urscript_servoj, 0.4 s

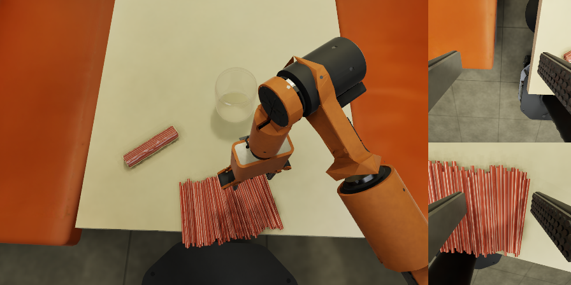R joints 131 -100 -123 -70 16 110 17, 369 -60 43, -1 1 -100, 33 -94 -1, 64. L joints -120 -87 104 -110 -12 138 -21, 458 406 225, 0 3 -100, 2 -100 -3, 73. Camera 229 -11 639, 34 5 -94, 4 -100 -3
servoj([2.2870, -1.7393, -2.1382, -1.2273, 0.2735, 1.9168, 0.2982]) # right
rq_move(31) # right
servoj([-2.0952, -1.5212, 1.8236, -1.9193, -0.2131, 2.4105, -0.3706]) # left
rq_move(0) # left

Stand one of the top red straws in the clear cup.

servoj([2.3007, -1.7299, -2.1440, -1.1913, 0.2775, 1.8854, 0.2728]) # right
rq_move(220) # right
